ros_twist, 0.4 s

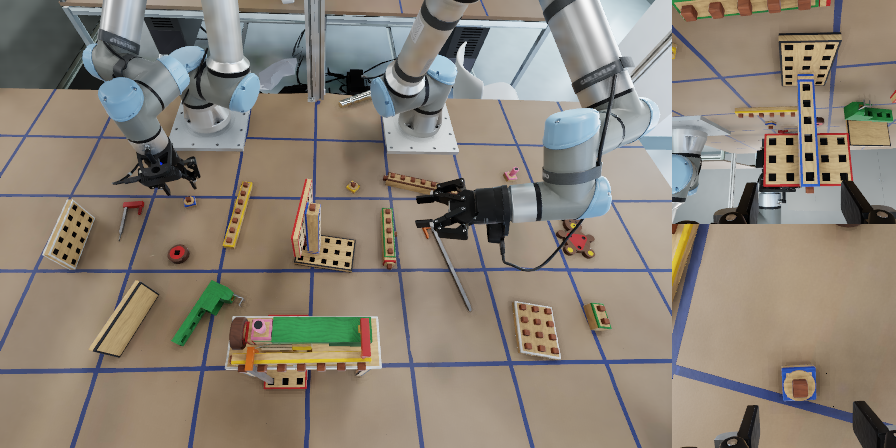R 336 -371 74, 0 0 -100, 32 -95 0, 66. L 503 241 229, -16 -89 -43, 99 -17 -1, 59. Camera 869 24 809, -50 5 -87, 2 100 4

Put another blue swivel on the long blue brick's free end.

right_twist: {linear: {x: 0.000, y: 0.003, z: -0.037}, angular: {x: 0.00, y: 0.00, z: 0.02}}
right_gripper: {position: 0.066}
left_twist: {linear: {x: 0.000, y: 0.000, z: 0.000}, angular: {x: 0.00, y: 0.00, z: 0.00}}
left_gripper: {position: 0.059}
